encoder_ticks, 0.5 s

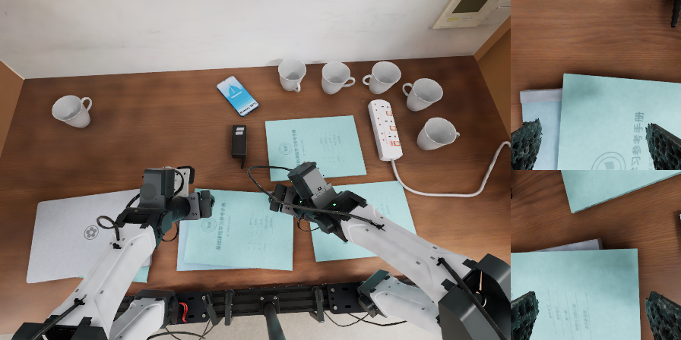R joints 33 80 38 -22 -7 51, 247 -64 59, 31 34 -89, -21 -89 -41, 84. L joints -7 75 34 -25 13 -8, 265 178 58, 38 -28 -88, -8 -96 27, 84. Camera 66 25 789, 36 -2 -93, -6 -100 -1
2418,2959,2484,1799,1973,2629,84,1969,2897,2431,1767,2193,1954,84

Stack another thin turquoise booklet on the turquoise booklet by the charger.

2420,3007,2455,1861,1972,2629,84,1953,2936,2400,1831,2179,1942,84
